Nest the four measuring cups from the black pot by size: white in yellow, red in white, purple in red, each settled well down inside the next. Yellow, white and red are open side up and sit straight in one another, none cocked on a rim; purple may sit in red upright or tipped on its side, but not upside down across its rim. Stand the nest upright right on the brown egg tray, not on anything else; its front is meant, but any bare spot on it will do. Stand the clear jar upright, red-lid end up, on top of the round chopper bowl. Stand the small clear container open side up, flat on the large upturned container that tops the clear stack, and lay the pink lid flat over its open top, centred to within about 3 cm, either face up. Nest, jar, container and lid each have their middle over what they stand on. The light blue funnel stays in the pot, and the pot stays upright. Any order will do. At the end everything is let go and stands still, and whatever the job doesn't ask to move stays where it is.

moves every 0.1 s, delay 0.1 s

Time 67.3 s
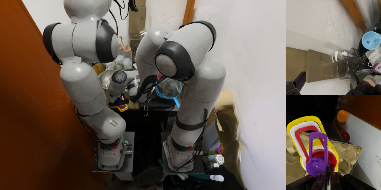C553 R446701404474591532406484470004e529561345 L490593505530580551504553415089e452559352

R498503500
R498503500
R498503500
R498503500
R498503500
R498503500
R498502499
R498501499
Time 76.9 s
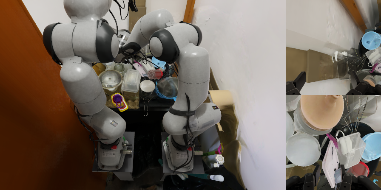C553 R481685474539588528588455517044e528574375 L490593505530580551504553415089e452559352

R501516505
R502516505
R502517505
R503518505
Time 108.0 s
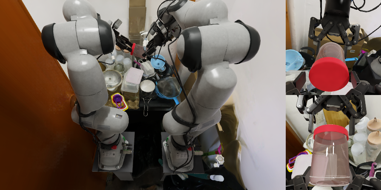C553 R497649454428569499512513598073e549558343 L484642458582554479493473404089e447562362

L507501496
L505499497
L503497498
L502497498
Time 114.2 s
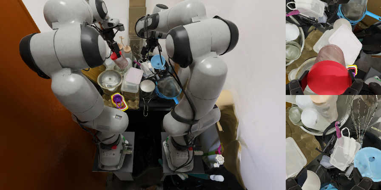C553 R505668472480597511566505575090e542561354 L456646446524595481546471416078e444557340

R499539528505535491500 L433503472502477540490
R500528521505526493500 L450520477503483528490
R501519517504519495500 L468537484503490517490
R501509512503511496500 L482538489502495508490
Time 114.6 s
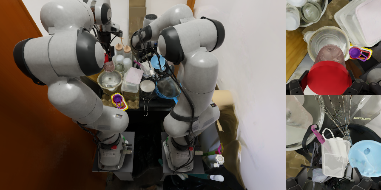C553 R504682480495598520590496543090e536566363 L438647439488598483572497431078e443557333

R502503508502505497500 L488533491501498505490
R502500506502502497500 L491519493501499504490
R502500504502501497500 L491508496501500504490
R502501503502501497500 L492502498501500503490
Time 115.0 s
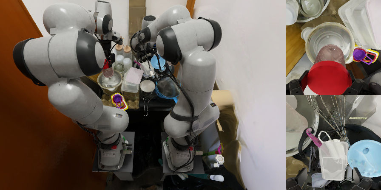C553 R504683482497598521593495537090e535567365 L436656437486597483574499433078e444557333

R501501503502501497500 L492500498501500503490
R501501503502501497500 L492500498501500503490
R501501502501501497500 L492500498501500503490
R501502502501500497500 L492500498501500503490
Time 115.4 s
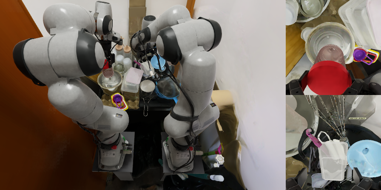C553 R504683482497598521593495537090e535567365 L436657437485597483574499433078e444557333

R501502502501500497500 L492500498501500503490
R501502502501500497500 L493501497
R501502502501500497500 L496501497
R501502502501500497500 L498500497
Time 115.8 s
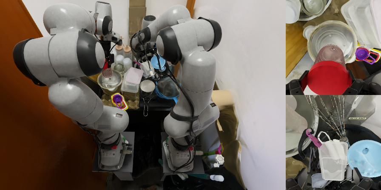C553 R504683482497598521593495537090e535567365 L435657437484597483574501433078e444557333

R501502502501501497500 L499499498
R500501502 L499499498
R500501502 L500499498
L500499498
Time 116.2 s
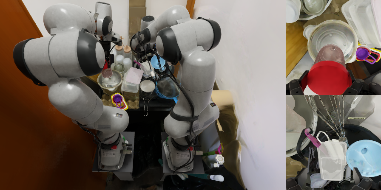C553 R504684482499598522593493536090e535567365 L434657437483597483574502433078e444557332

R501500502 L500499498
L500499498
L500499498
L500499498
L500499498
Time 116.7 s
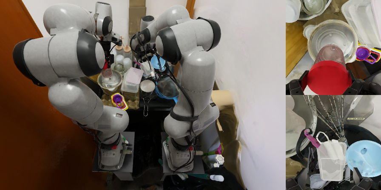C553 R504683482500598522593492536090e535567365 L434657437483597484574502433078e444557332

hold
hold
hold
hold
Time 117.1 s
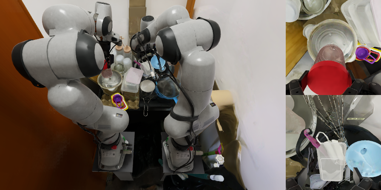C553 R504684482500598522593492536090e535567366 L434657436483597484574502433078e444557331

hold
R500505501 L500504501
R500510502 L500508502
R500519504500500499500 L500515502
R499527507 L499521502
R499532508500500498500 L499526502
R499534510 L499528503
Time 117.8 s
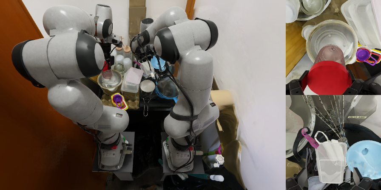C553 R505687483501598522593491536090e534568367 L435659436483597485574502433078e444557331

R499524508 L498522504
R499520508 L498514504
R499517507 L498508505
R500515506 L498504505
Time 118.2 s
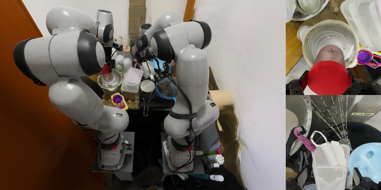C553 R504697485502598522593490536090e531572373 L435665436483597485574502433078e444557333

R500511504 L498503504
R500510504 L498503504
R500509504 L498503504
R500509504 L498503504
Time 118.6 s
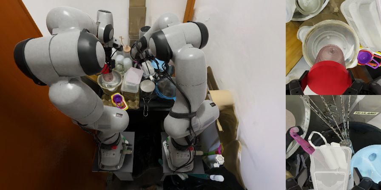C553 R504701486503598522593490536090e530574376 L435666436483597485574502433078e444557333

R501509504 L498503504
R501510504 L498503504
R501510504 L498502504
R501508503 L498501504
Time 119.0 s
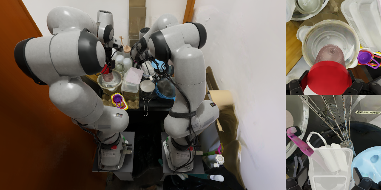C553 R504704487503598522592489537090e529576377 L435666436483597484574502433078e444557334

R501505502 L498499504
R501502502 L499498504
L499497503
L500497502
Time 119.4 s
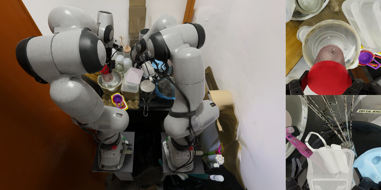C553 R504706487503598522592489537090e529577378 L434667437483597484574502433078e444557335

L500497502
L500497502
L500497501
L500497501
L500498501
L500498501
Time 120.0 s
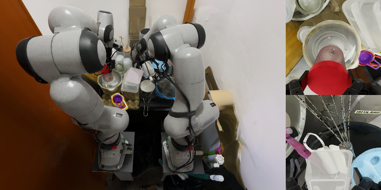C553 R505705488503597522593489536090e529577378 L434667437483597484574502433078e444557335

R497500498 L500498501
R497500498 L500498501
R498500498 L500498501
L500498501
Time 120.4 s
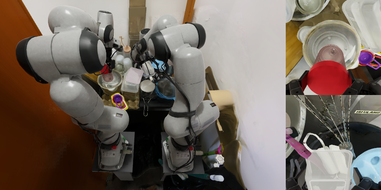C553 R504706488503597522593489536090e529577378 L434667437483597484574502433078e444557335

L500498501
hold
hold
hold
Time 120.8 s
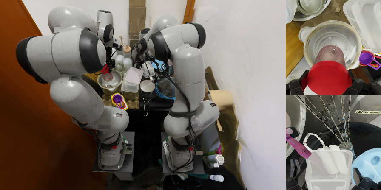C553 R504706488502597522593489536090e529577378 L434666437483597484574502433078e444557335

hold
R499500499499501500460 L501500499500500500514
R500500499499501500460 L501499499500500500512
R500500499499501500460 L501499499500500500512
R500500499499501500460 L501499499500500500509
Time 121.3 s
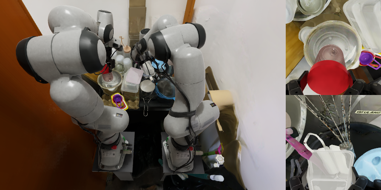C553 R504706488502597522593490536081e529577378 L434666437483597484574502433085e444557335

R500500499499501500460
R500500499499501500460
L501500498
L501500498
L501500498
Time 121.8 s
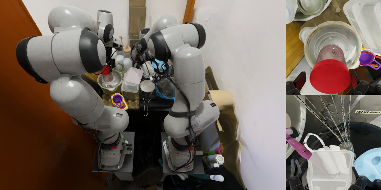C553 R504706488502598522593490536081e529577378 L434666437483597485574503433089e444557335

L501500498
hold
hold
hold
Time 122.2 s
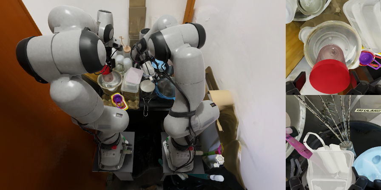C553 R504706487502598521593490535081e529577378 L434666437483597484574502433089e444557335

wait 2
R499495501 L500496500
R499491501 L501492500
R499478500 L503480502
R500466499 L505469505
R500451498 L514458510498497493500
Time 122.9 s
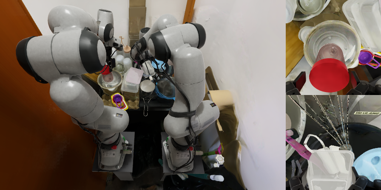C553 R504705488503598521593490535081e529577378 L434666437482597484574502433089e444557335

R501440496 L522453515495494486500
R502434494 L533464520491489474500
R502433493 L539477526488486465500
R502433491500498502490 L542489528486487459500
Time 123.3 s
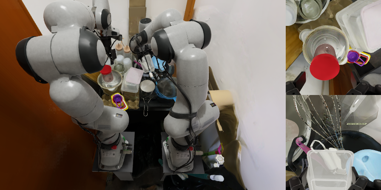C553 R504691489502598521593491534081e531573374 L439653438492598479578493438089e444557335

R503435490499497505490 L544495529486488456500
R502444483496495516490 L547492525488491454500
R503453478492492527490 L549487520491493453500
R507463474490490535490 L546482515495495455500
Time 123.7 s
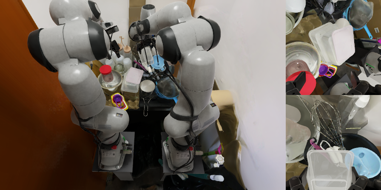C553 R501670487492598518594502535081e536567366 L455648441542584466572446456089e445559350

R510469472489489539490 L543479511497496458500
R508473470489489542490 L532482510500497468500
R504474468489489545490 L523486510501497476500
R499474468491489546490 L513491511503498484500
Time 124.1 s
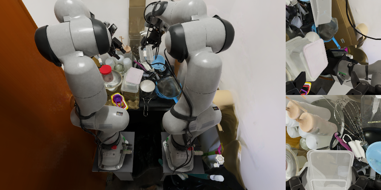C553 R502661477449586502580546539081e544565363 L468644441570560462549421464089e444561359

R496475469492489547490 L507494511503498489500
R493479469494490547490 L503496511503498492500
R490483467494490548490 L501496511503498494500
R487486465496490548490 L501497511503498494500
